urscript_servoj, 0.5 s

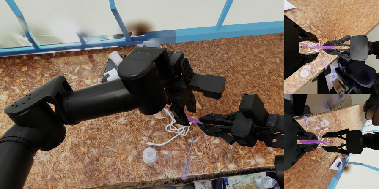R joints -15 -37 13 -127 4 54 75, 420 -118 120, 19 69 -69, 97 -26 0, 14. L joints -63 18 -64 -101 -10 58 -84, 433 -69 123, -11 -41 -91, -97 26 0, 45. Camera 165 22 740, 45 11 -89, 23 -97 0
servoj([-0.2570, -0.6543, 0.2215, -2.2082, 0.0645, 0.9378, 1.3133]) # right
rq_move(220) # right
servoj([-1.1016, 0.3191, -1.1159, -1.7585, -0.1793, 1.0043, -1.4700]) # left
rq_move(143) # left

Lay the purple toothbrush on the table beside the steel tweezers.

servoj([-0.1095, -0.6969, 0.0567, -2.1991, 0.0266, 0.8361, 1.3233]) # right
rq_move(255) # right
servoj([-1.1624, 0.3837, -1.1020, -1.8008, -0.1177, 1.0118, -1.5029]) # left
rq_move(130) # left
